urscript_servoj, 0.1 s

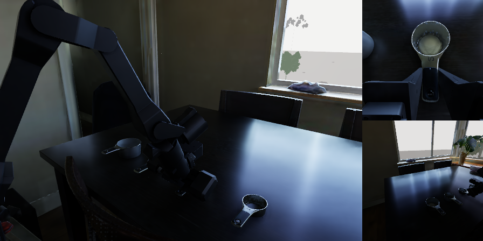R joints -15 118 56 1 -12 -11, 419 -75 29, 51 7 -86, 0 -100 -8, 21. Camera -13 -424 405, 72 62 -32, 65 -76 0
servoj([-0.2565, 2.0610, 0.9701, 0.0225, -0.2011, -0.1841])
rq_move(194)

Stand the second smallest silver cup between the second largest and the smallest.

servoj([-0.2563, 2.0681, 0.9685, 0.0304, -0.2005, -0.1837])
rq_move(126)
